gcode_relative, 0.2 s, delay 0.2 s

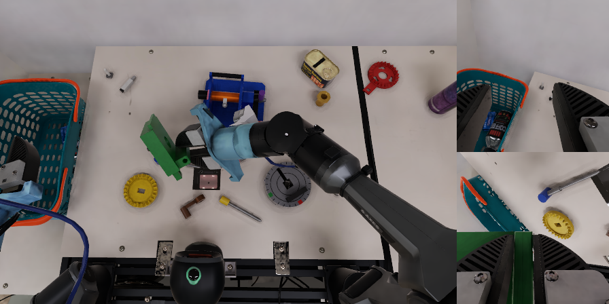R 274 66 155, 13 75 -65, -63 -44 -63, 18. L 227 336 284, 94 22 -27, 27 -95 15, 61. Camera 109 -27 685, 29 1 -96, 1 -100 -1

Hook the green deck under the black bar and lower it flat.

T1 G91 G1 X-14.9 Y-33.9 Z13.1 A6.7 B12.1 C-12.8 S0.0
T2 G91 G1 X0.0 Y0.0 Z0.0 A0.0 B0.0 C0.0 S60.2
